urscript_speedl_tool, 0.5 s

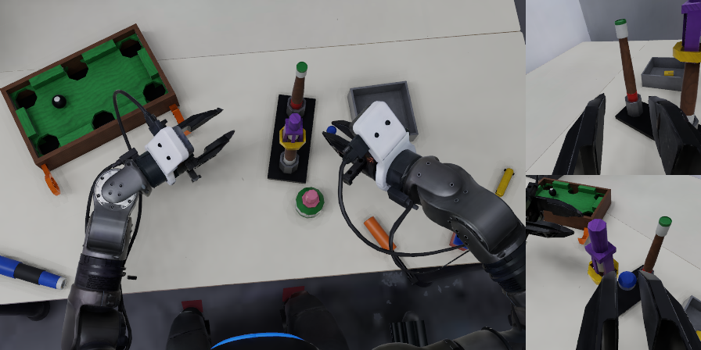R 94 731 259, -66 47 59, 67 1 74, 12. L -61 797 292, 80 9 59, 57 18 -80, 32. Camera 946, 0 96 26, 100 0 0

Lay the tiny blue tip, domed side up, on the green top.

speedl(in_tool([0.043, 0.061, 0.093, -0.07, -0.01, 0.03]), a=5) # right
rq_move(255) # right
speedl(in_tool([0.000, 0.000, 0.000, 0.00, 0.00, 0.00]), a=5) # left
rq_move(153) # left
